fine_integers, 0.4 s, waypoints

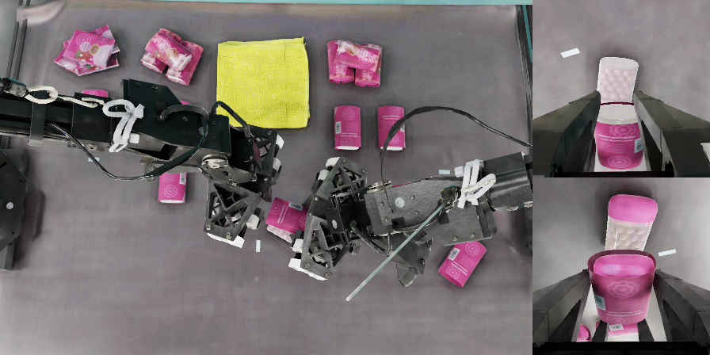R -20 -43 74, 13 35 -93, -94 34 0, 41. L -1 17 71, -9 -23 -97, 94 -34 -1, 20. Camera -169 6 806, 28 1 -96, 2 -100 0
-2010,-4299,7366,-16221,23030,3072,4124,-53,1697,7110,24452,17219,-3093,2049

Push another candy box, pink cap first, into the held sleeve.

2682,-8768,7316,-13116,24719,2528,3020,248,2677,7078,24510,17158,-3076,2015
